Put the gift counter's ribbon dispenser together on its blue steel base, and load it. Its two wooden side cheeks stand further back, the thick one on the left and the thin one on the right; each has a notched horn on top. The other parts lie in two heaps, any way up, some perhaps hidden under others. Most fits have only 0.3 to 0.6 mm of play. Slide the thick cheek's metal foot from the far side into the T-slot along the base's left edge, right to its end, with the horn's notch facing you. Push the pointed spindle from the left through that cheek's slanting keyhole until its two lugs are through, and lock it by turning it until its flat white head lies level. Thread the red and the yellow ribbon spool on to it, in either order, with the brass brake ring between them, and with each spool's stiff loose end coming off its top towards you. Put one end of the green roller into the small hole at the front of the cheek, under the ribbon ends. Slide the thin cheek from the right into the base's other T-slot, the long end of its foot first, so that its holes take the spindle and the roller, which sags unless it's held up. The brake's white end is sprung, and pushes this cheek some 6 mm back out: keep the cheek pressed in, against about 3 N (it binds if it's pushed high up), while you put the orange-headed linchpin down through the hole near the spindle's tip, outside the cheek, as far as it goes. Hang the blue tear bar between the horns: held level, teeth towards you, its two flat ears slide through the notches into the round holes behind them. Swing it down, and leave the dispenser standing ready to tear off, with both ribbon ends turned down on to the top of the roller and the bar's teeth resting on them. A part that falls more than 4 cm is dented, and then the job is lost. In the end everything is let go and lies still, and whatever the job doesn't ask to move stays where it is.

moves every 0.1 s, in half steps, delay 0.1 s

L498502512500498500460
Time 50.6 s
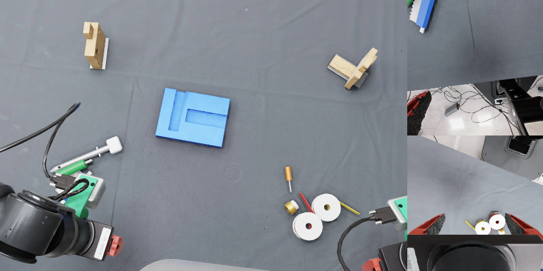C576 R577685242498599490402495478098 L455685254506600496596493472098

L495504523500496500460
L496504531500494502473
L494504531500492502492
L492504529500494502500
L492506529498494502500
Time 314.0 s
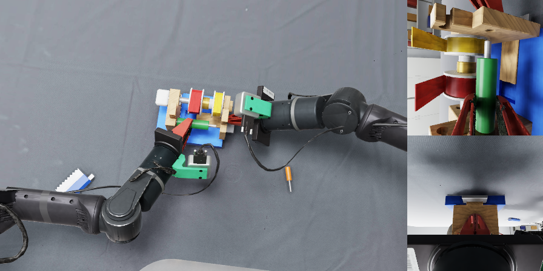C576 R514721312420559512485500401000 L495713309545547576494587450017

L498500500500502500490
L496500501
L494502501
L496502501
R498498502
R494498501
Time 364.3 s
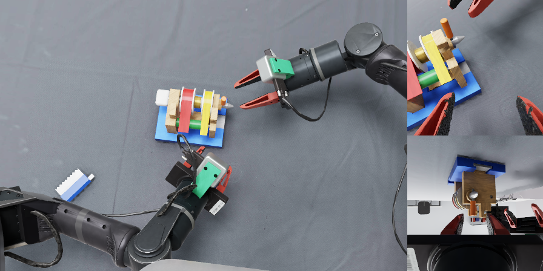C576 R519704318411539476524495403047 L507707289544557569579513440055

R527488488484502486523 L476498503507514519500
R524492483484502484511 L474502503505514522500
R522492483484502484500 L474500505507514521500
R524492485484504484500 L476500505507514519500
R524490483483504482500 L476502503505514520500
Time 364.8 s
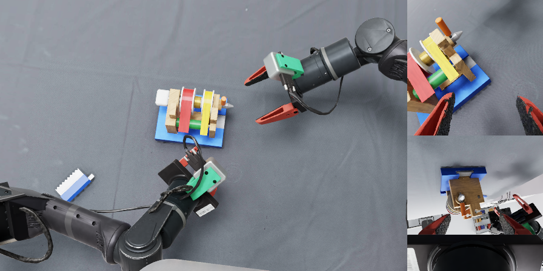C576 R525702315416547472519476405080 L503708289543562566565530430055

R524490483483504482500 L476500503505514520500
R524490485486504484500 L476498503507514519500
R524492485485506482500 L474500503507514519500
R524492483485506482500 L474502503505514520500
R524490483488506483500 L474500503505516520500
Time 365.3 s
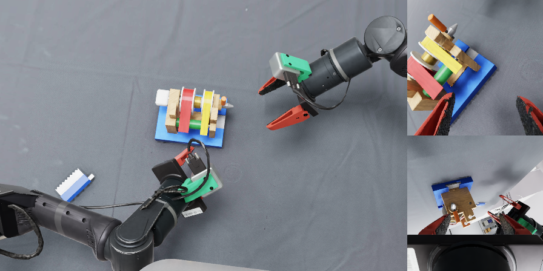C576 R531700310423555468508459409080 L499709288541566563549543424055

R524490483487508482500 L476498503507516519500
R524492483487508482500 L476500503506514517500
R524490485487508482500 L476502503504514518500
R524492483487510482500 L474500503505516520500
R524490483489508481500 L476498503505516520500
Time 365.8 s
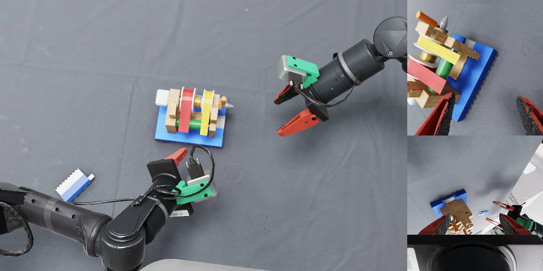C576 R536699306431563466493447415080 L494710288539570559528552420055

R524492483489510481500 L476498503504516518500
R524490485491512481500 L476500503505516520500
R524492483492510483500 L474500503505516520500
R526490482492510483500 L476500503504516518500
R524492483491512481500 L474500503504516518500
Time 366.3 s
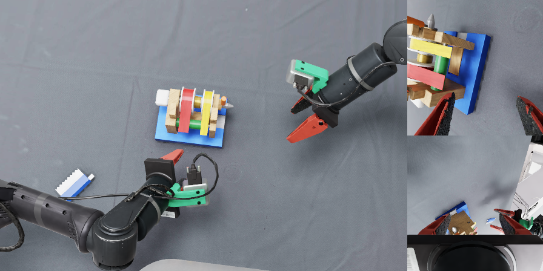C576 R542697302438571466475442423080 L490710287536575556506558419055

R524492483493512481500 L474500503504516518500
R524490483493514481500 L476498503504516518500
R524490483493514481500 L476500503504518518500
R524490483496514482500 L476500503504518518500
R524492483496516482500 L476500501502516518500
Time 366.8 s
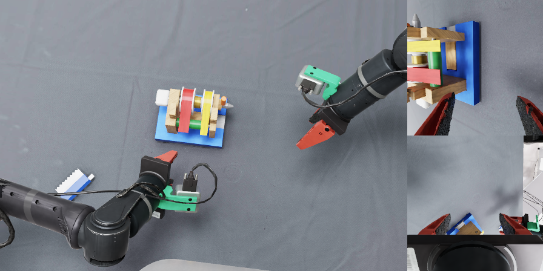C576 R548695297447579468455442432080 L486711287533579552483560422055

R526492482496516482500 L476500501502516518500
R526492484496516482500 L476498503504518518500
R524490483498516484500 L474500503504518518500
R524492483498516484500 L474500501502516518500
R524492483498516484500 L474500501502516516500
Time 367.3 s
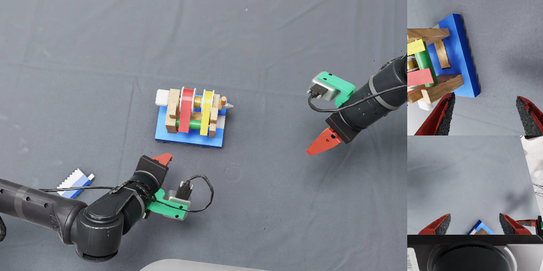C576 R554694293456585472436448443080 L481712286530582548461557428055

R524492483500518484500 L474498503502518516500
R524490483500520484500 L472500504502518518500
R524490483500518486500 L474500503502518518500
R524492483500518486500 L476500503502518516500
R524492483502520486500 L474500503502518516500
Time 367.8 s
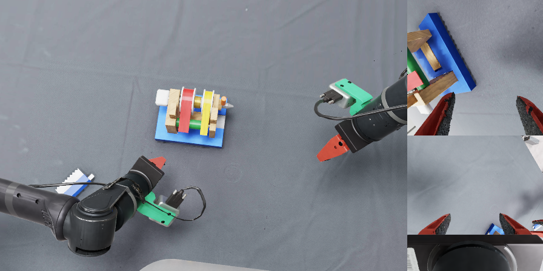C576 R559692289464591478420458457080 L477713286526586544440550437055

R524492483502520488500 L473502506500516516500
R524492483502520488500 L472502504500518516500
R526492482502522488500 L473500506500520516500
R522492483503520490500 L473500506500518516500
R524492483505522489500 L473500506500518516500
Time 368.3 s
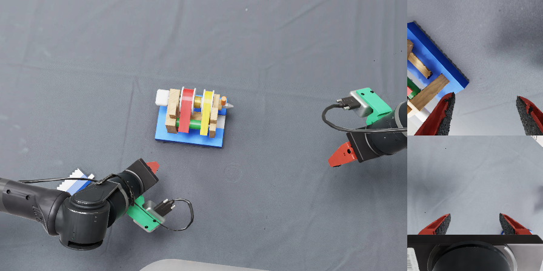C576 R565690285471595486409468473080 L472713285522589539423541451055

R524492483505524489500 L473502506500518516500
R522492485503520492500 L473502506500516516500
R522492485505520491500 L473502506500518516500
R524492483505524491500 L471502506498520516500
R520492483505522493500 L471502506500516514500
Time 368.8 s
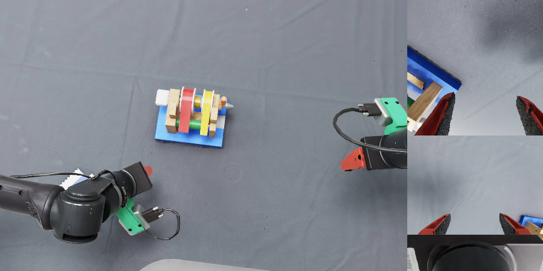C576 R570689281477597495403477493080 L468714284517592534410529467055

R522492485505522493500 L469502508500516514500
R522492483505526493500 L468504504496520517500
R520492485505522495500 L473502506498516514500
R511496490504510497500 L471500506498520514500
R506498497 L464504503494528519500
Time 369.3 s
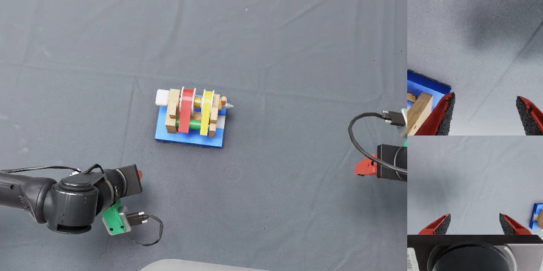C576 R575687278482598503402482512080 L463715284512595529403517485055

L458504506492528519500
L460502505494528517500
L473500508497514510500
L473502506495514511500
L468504502492526515500
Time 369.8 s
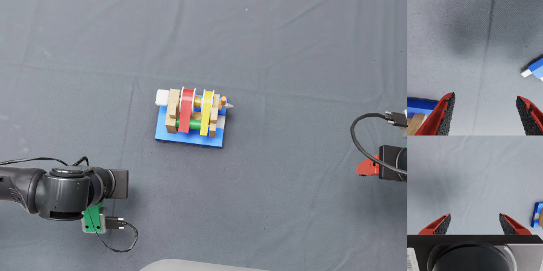C576 R576687278482598503402482512080 L456716283506597522400504508055

L473500506495516511500
L471500506495514509500
L466502503491524511500
L471502506493516509500
L471502506493514509500
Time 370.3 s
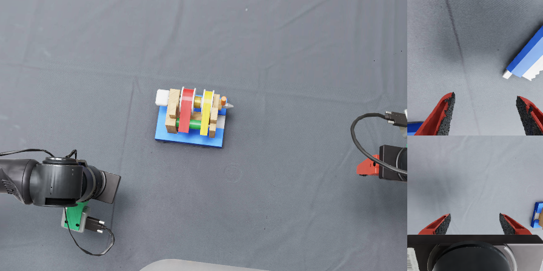C576 R576687278482598503402482512080 L451717283500599514405496530055

L470502502491520509500
L472500504493516509500
L473500506493514507500
L472502504491516507500
L470502504493514507500
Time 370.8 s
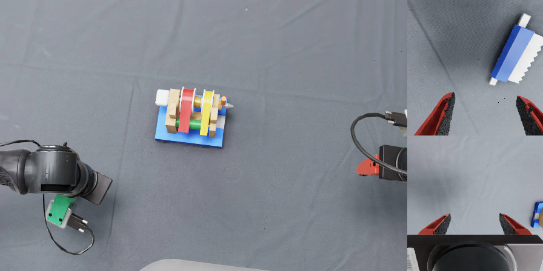C576 R576687278482598503402482512080 L446718282496600506412494547055

L476500505495510505500
L478500503495510505500
L478500503494510503500
L478502503494508503500
L478502505494506503500
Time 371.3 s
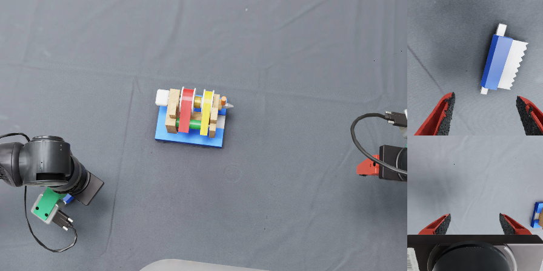C576 R576687278482598503402482512080 L442718282494600501419494558055

L482500504494506503500
L484500504496506503500
L486498504498504502500
L486500504496504503500
L484500504
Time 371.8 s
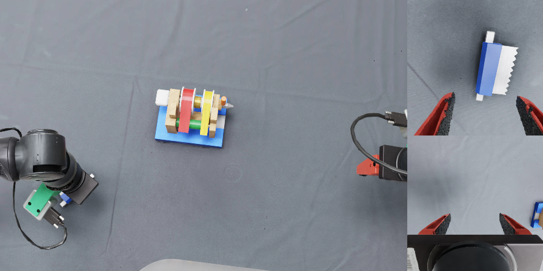C576 R576687278482598503402482512080 L440719282493600497423496564055

L484500504498502502500
L486500502496504503500
L486500504
L488498504498502502500
L488498504498504502500
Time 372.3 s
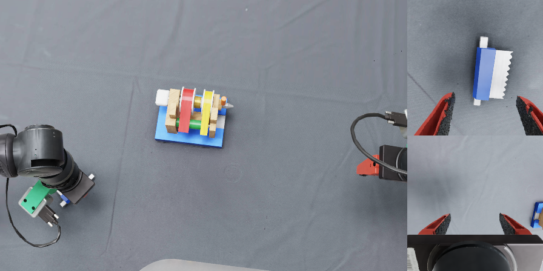C576 R576687278482598503402482512080 L438719281492599494426498567055

L486500504
L486500504498502502500
L486500502496502503500
L486500502496502501500
L486500504498502500500
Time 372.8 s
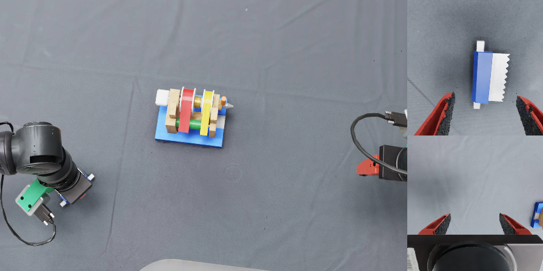C576 R576687278482598503402482512080 L437719281491599492429500570055

L486498504498502502500
L488498504
L491498505
L492500503
L492500503
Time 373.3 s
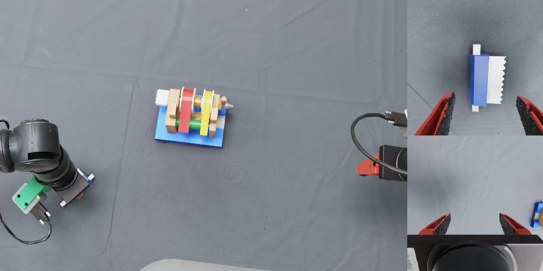C576 R576687278482598503402482512080 L436719281491599491430500571055

L492500503
L494500503
L496498503
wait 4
L500512498
L500524498500502500500
L503532496
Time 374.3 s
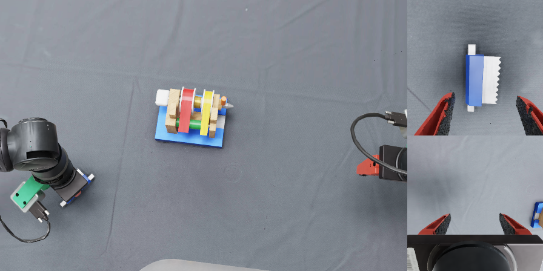C576 R576687278482598503402482512080 L435720282490599491430499571055

L507536491498502500500
L507530491
L509528491
L507528493
L507526493
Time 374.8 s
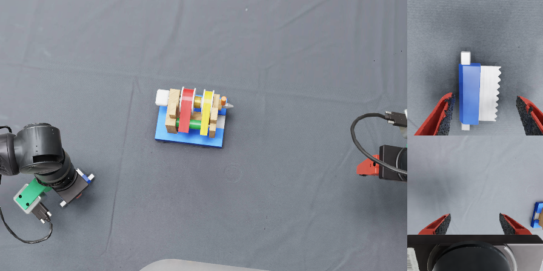C576 R576687278482598503402482512080 L433726282489599492430498571055

L509524493
L509516493
L509510495
L508504497
L508504497
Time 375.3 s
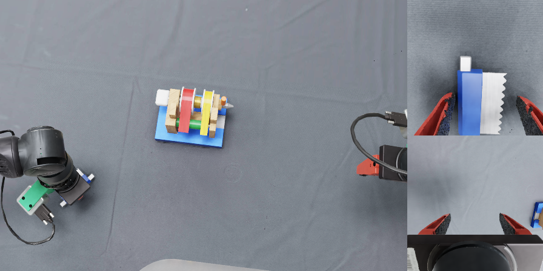C576 R576687278482598503402482512080 L433729282489599491430498571055

L508504497498502498460
L508504497498502498460
L506502497500500500460
L506502497500500500462
L506502497500500500462
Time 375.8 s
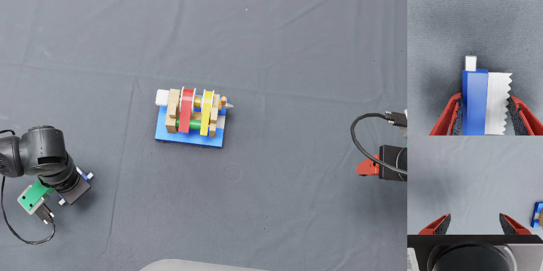C576 R576687278482598503402482512080 L434729282489599491430498572040

L506502497500500498462
L503502496
L504502497
L502490498
L500478498
L496468499
L489462506
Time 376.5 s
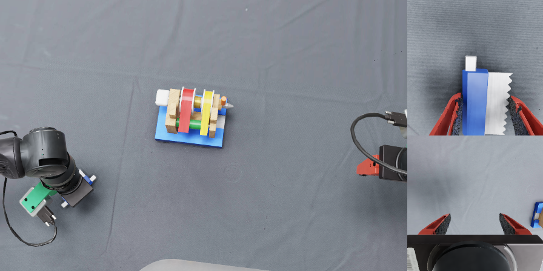C576 R576687278482598503402482512080 L436728280491599490431501572040

L485458510
L483466510
L483478510
L485486508
L487490506
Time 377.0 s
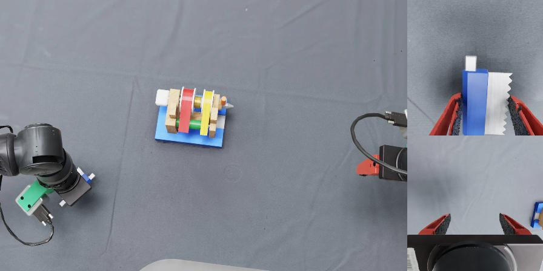C576 R576687278482598503402482512080 L436723280491599490431501572040

L487490506
L487490506
L486490504
L490492503
L494496503
hold
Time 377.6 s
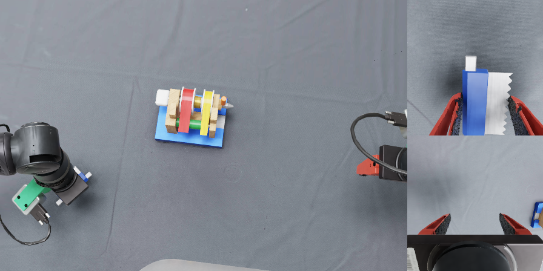C576 R576687278482598503402482512080 L435722281490599491431500572040

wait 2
L510498503500490500490
L523494505502482500490
L531492508504480499490
L527496506504488497490
L529496506504486497490
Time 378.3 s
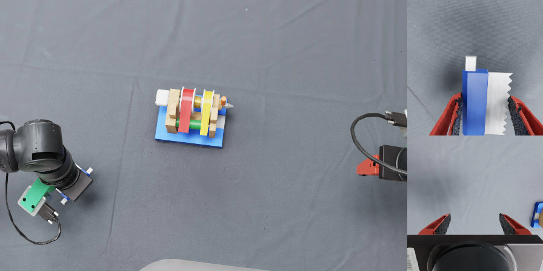C576 R576687278482598503402482512080 L437721282490599491422498562040

L533494506504478497490
L539492507503478496490
L539492507503478496490
L537492507503478496490
L537492507503480496490
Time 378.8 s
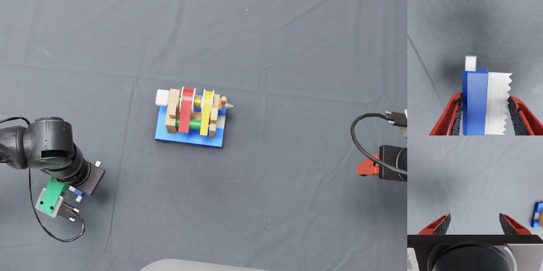C576 R576687278482598503402482512080 L442720283493599492410497543040

L537492507503478496490
L538492509503476496490
L537492507503480496490
L537492507503480496490
L537492507501476496490
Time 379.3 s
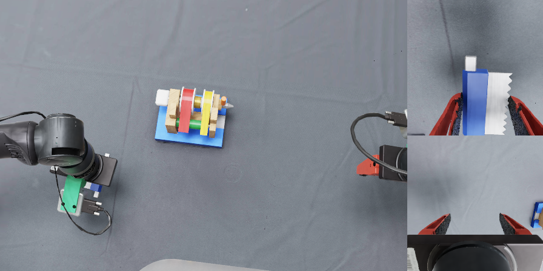C576 R576687278482598503402482512080 L449718285496600494403498522040

L537492507501478496490
L538492509501478496490
L538492509501476496490
L534492510501478496490
L534492510501478496490
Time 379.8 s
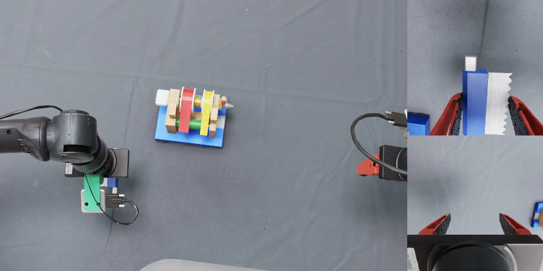C576 R576687278482598503402482512080 L456716286500600494400500500040

L536492509502474498490
L535494507502478498490
L535494507501480496490
L536492509501476496490
L534492510499476496490
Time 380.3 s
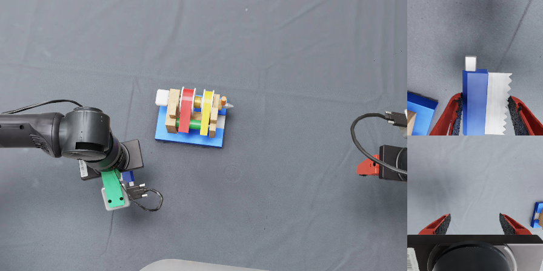C576 R576687278482598503402482512080 L462714287503600496403502477040

L535492507499478496490
L536492509500474498490
L533494508502478498490
L536492509501478496490
L536492509499474496490
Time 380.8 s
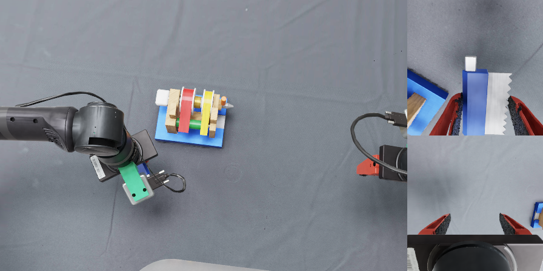C576 R576687278482598503402482512080 L469712289505600496411503455040

L534492510499478496490
L535492507500478498490
L535492507500474498490
L533494508499478496490
L533494508499478496490
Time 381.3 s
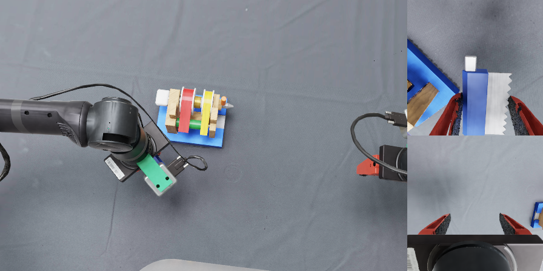C576 R576687278482598503402482512080 L475710291508600497424504435040

L533492508498474498490
L533492508500478498490
L535492507499478496490
L535492507499474496490
L533492508499478496490
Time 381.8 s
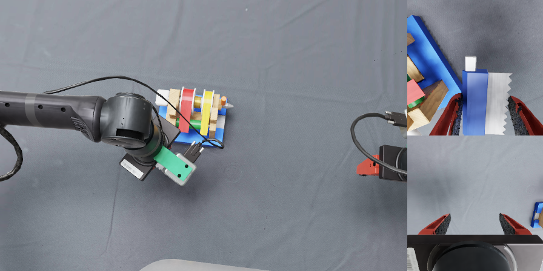C576 R576687278482598503402482512080 L481709292510600498441504419040

L535492507498478498490
L535492507498474498490
L533492508500480498490
L531492506499480496490
L531492506497476496490
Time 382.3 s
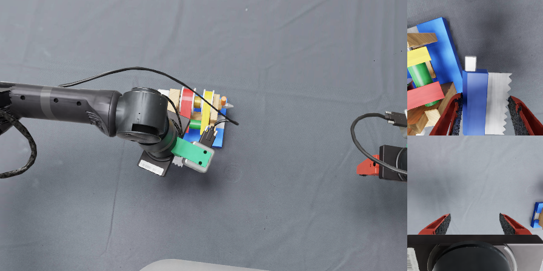C576 R576687278482598503402482512080 L487707293511599499460503408040

L531494506497478496490
L525496505500488498490
L521496505500488498490
L521496507498482498490
L523494509498482498490
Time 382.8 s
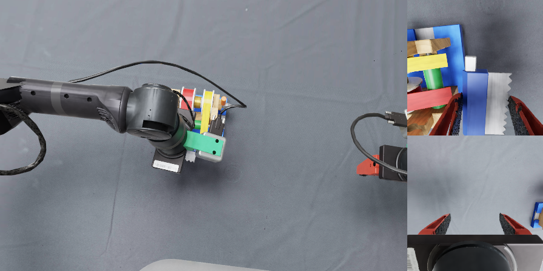C576 R576687278482598503402482512080 L492706295512599499477502403040

L523496507498484498490
L517496510500492498490
L514498512
L510498513
L512500511
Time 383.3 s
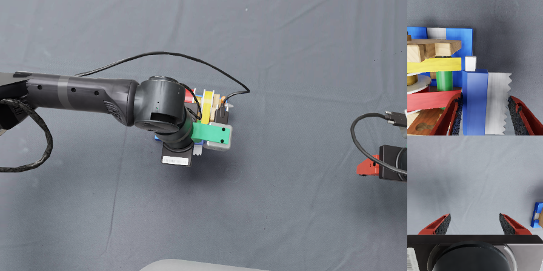C576 R576687278482598503402482512080 L494705297513599499487501401040

L511500509
L511500509
L509498509
L509498509
L509500507
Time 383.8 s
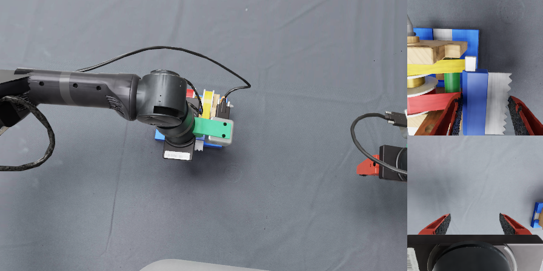C576 R576687278482598503402482512080 L495705299513599499487501401040

L509500507
L509500505
L511500505
L511500505
L509498505
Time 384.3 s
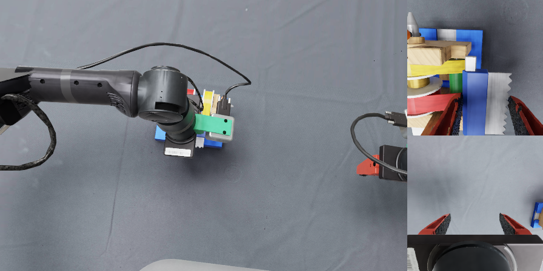C576 R576687278482598503402482512080 L495705300513599499487501401040

L509498505
L509500507
L509500507
L509500505
L509500505
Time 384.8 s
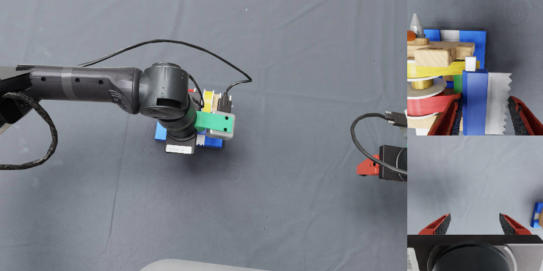C576 R576687278482598503402482512080 L495705302513599499487501401040

L509500505
L508498503
L508498501
L508500501
L508500501
L508500501
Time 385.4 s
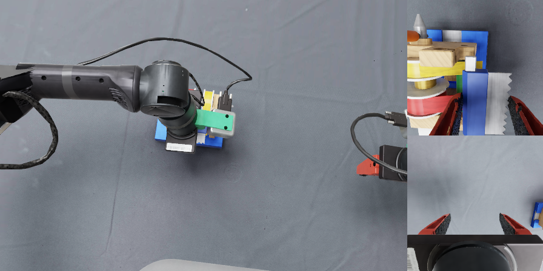C576 R576687278482598503402482512080 L496705302513599499487501401040

L506500499
hold
hold
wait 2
L497500504
L495500509
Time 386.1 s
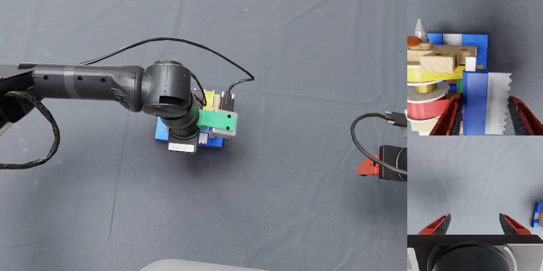C576 R576687278482598503402482512080 L496705302513599499486501401040

L497500510
L501498510
L503498510
L507498507
L505498505
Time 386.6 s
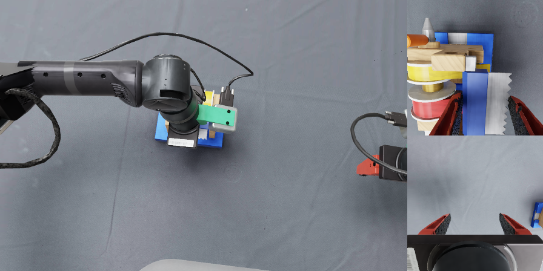C576 R576687278482598503402482512080 L497705304513599499486501401040

L503500504
L499504504
L499506506
L497508506
L497506506
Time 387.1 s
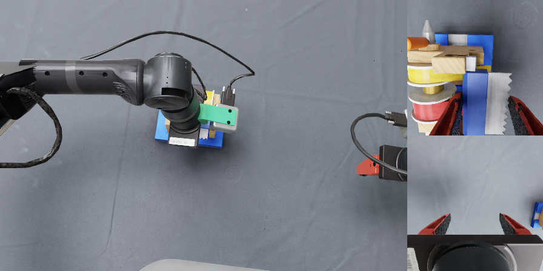C576 R576687278482598503402482512080 L497705304513599499485501401040

L497502506
L497498508
L497496508
L497494508
L499496508
L499500506
L499500506
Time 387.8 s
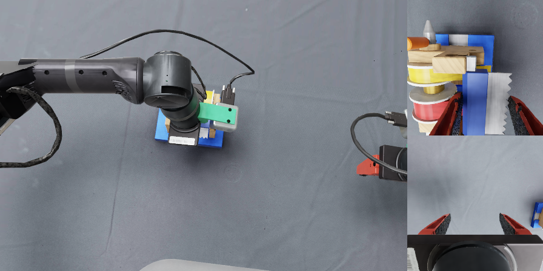C576 R576687278482598503402482512080 L497705305513599498486500401040

L501502506
L501504506
L501502506
L501502506
L501502506
L501502506
L501502506
L501502506
L501502506
L501502506
L501502506
L501500506
L501500506
L501500506
L501500506
L501500506
L501500508
L502500512
L502500514
L502500514
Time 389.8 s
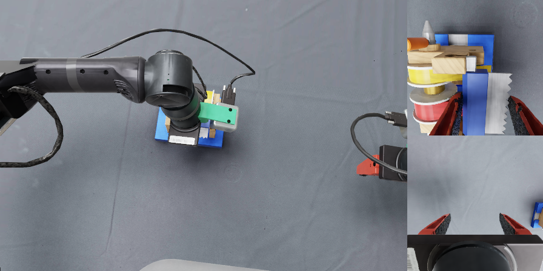C576 R576687278482598503402482512080 L497705305513599498485500401040

L502500516
L502500518
L503500520
L498498502
L497498496
